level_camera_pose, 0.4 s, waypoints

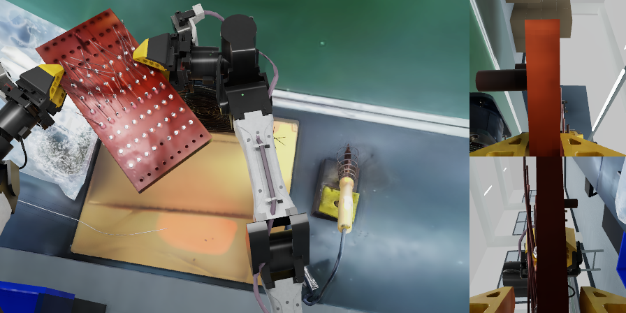R -159 797 446, -100 1 4, 1 100 -4, 35. L -303 801 423, 58 2 81, 0 -100 3, 13. Camera 1102, 0 95 32, 100 0 0
R460699361400501504501600496035 L424700356558502581500400503013

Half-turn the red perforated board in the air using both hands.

R460700361400501503501600497005 L424700356558502581499400503000
